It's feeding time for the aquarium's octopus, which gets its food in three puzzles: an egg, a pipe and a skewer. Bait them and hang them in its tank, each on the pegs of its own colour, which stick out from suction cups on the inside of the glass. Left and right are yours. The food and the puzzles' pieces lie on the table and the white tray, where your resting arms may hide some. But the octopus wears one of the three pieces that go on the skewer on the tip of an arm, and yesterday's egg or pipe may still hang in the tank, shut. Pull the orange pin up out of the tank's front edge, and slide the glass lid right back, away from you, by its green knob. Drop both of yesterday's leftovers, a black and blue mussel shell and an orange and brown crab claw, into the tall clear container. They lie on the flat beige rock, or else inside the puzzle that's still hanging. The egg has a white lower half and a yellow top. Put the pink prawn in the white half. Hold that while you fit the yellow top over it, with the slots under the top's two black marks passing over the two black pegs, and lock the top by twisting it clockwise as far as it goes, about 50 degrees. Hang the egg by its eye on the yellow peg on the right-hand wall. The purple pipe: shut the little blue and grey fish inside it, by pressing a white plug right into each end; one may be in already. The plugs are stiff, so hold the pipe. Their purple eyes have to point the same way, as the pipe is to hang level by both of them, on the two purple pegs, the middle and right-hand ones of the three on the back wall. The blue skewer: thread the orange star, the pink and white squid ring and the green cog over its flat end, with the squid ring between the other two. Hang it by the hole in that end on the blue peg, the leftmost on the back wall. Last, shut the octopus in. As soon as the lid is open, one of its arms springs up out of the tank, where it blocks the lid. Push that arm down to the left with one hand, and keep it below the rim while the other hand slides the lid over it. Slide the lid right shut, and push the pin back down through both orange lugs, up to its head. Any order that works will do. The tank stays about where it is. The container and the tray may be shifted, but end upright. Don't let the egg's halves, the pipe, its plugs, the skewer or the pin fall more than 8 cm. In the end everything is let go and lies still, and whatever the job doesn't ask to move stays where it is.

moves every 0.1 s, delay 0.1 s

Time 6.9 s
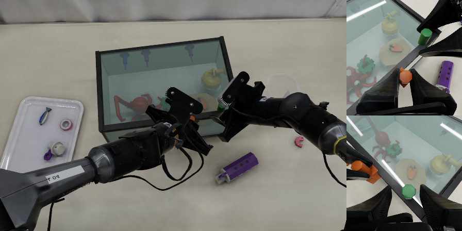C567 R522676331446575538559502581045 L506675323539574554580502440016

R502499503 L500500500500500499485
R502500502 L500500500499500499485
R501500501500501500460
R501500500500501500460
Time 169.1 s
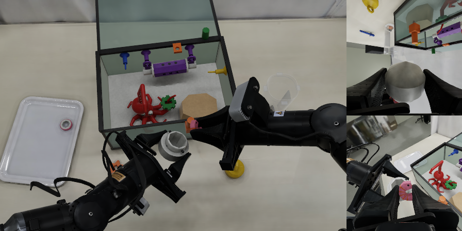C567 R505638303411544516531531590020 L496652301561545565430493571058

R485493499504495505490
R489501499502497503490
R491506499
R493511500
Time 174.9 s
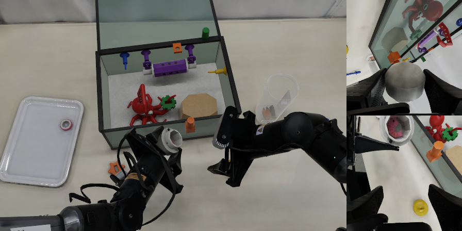C567 R519672301447585507532512594073 L492669309534551579441446560058

R520537501498497482500 L499499502503501503490
R517530501499497485500 L500498501
R519532501499496483500 L500498501
R520536502499495482500 L500498501
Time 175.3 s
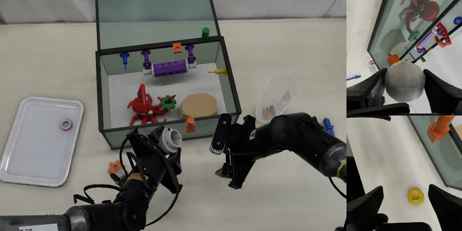C567 R524682301462592504530508595073 L492670310533551580444443560058

R516529501499497485500 L500498501
R517528501499496486500
R516526501499495486500
R517527501499495486500
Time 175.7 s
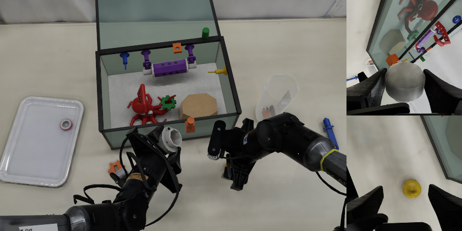C567 R528691302477597502526505597073 L492669310533550580444442559058

R513520500500496490500
R511517500500497492500
R510515500500497492500
R510515500500497492500
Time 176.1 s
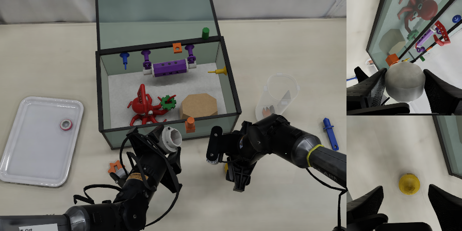C567 R532697302487599501521502598073 L492669310533550580444441559058

R510514500500497493500
R509512500500497494500
R508511500499498494500
R508511499499498494500
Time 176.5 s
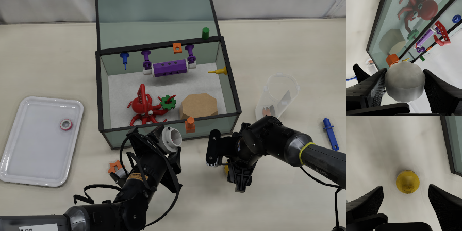C567 R534700302493600500518501598073 L492669310533550580444441559058

R508511499500498494500
R506508500500498496500
R505505500
R504504500
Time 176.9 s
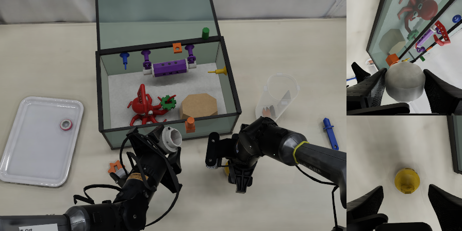C567 R535703302497600500516500599073 L492669310533550580444441559058

R504503500
R504503500
R504503500
R503502500
R502502499
R502501499
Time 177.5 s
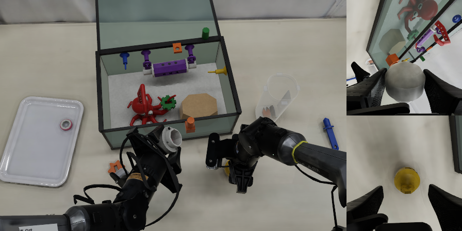C567 R536703302499600500515500599073 L492669310533550580444441559058

hold
hold
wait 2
R500498502500506500500
R501496505501512500500
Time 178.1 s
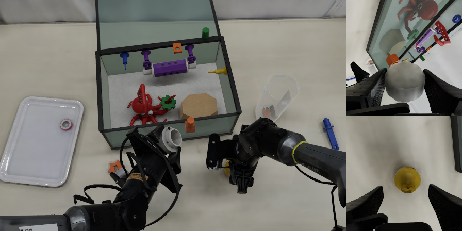C567 R536703302499600500516500599073 L492669310533550580444441559058

R501497504501510500500
R501497504501506500500
R500497503
R500497503
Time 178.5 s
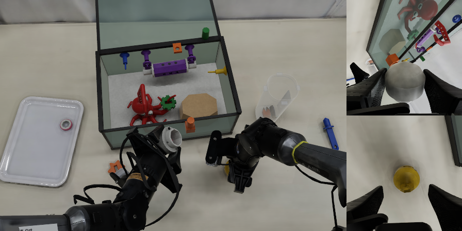C567 R536703302499600500525500597073 L492669310533550580444441559058

R499497503
R499497503
R499497503
R499497503
R499497502
R500498501
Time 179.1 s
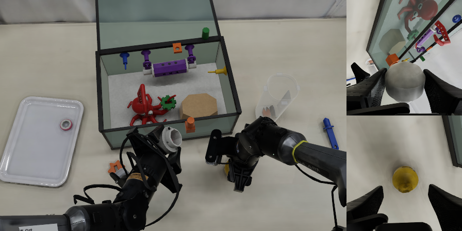C567 R536703303499600501525500597073 L492669310533550580444441559058

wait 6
R500509500
R499519500500499500500
R500525499
R500529497
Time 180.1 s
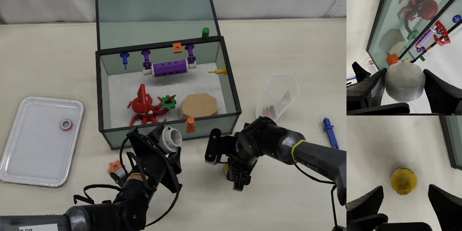C567 R536705304498600502525499597073 L492669310533550580444441559058

R501526497
R501522497
R501515497
R502510496
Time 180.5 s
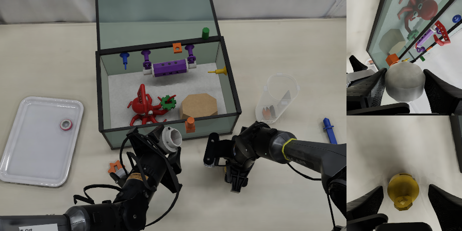C567 R535711304498600502525498597073 L492669310533550580444441559058

R502507495
R502507495
R502506495
R502506495
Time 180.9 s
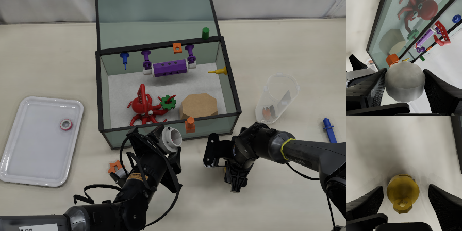C567 R535712304498600502525498597073 L492669310533550580444441559058

R502505496498499500460
R501503498499499500460
R500502499499500500460
R500501499500500500460
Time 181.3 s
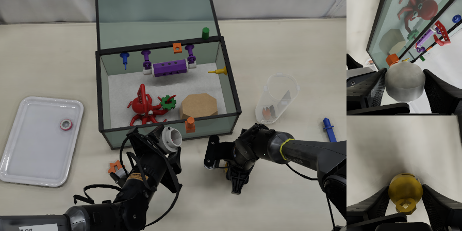C567 R536713303499600501524499597051 L492669310533550580444441559058

R500501499500500500460
R500501499499500500460
hold
hold
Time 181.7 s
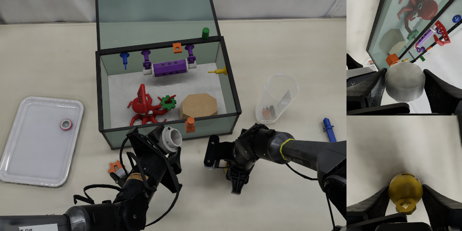C567 R536713303499600501524499597051 L492669310533550580444441559058

hold
hold
R500491500
R500481500
R500472500
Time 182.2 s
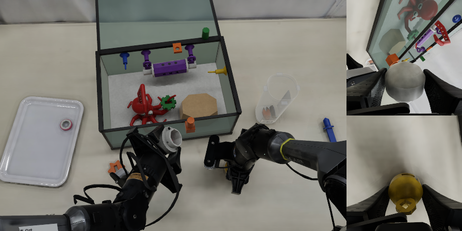C567 R536712303499600500524500597051 L492669310533550580444441559058

R499464502
R498471504
R498481504
R498488503
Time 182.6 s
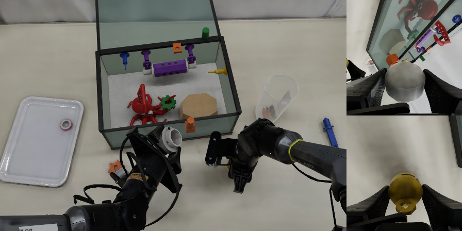C567 R536706302500600499524501597051 L492669310533550580444441559058

R498490503
R498490504
R498492504
R498495502
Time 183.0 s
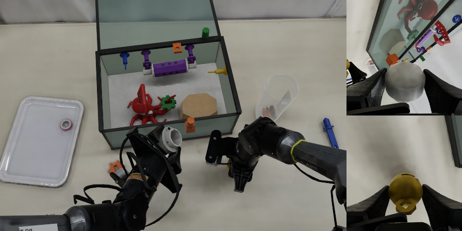C567 R536704303499600500524500597051 L492669310533550580444441559058

R499498501
hold
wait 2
R492487500500503507490 L503500500500499499490
R484474500500506513490 L506500500500498498490
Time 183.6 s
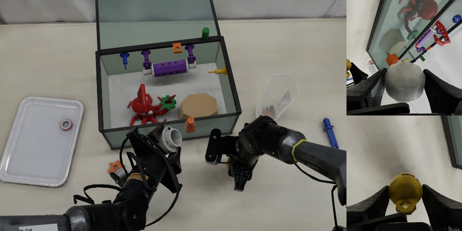C567 R536703303498600501524500597051 L492669310533550580445441559058

R485477501500505512490 L505500500
R483475501499503514490 L502500501
R481471502498502515490 L500501501
R483475502498501513490
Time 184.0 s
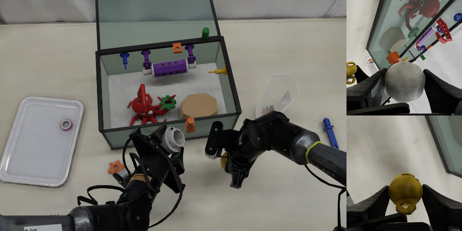C567 R530694304484599500529504596051 L494669310533549581444442558058

R481472503499500515490
R479470504500498517490
R482474504500498514490
R481472504500497515490
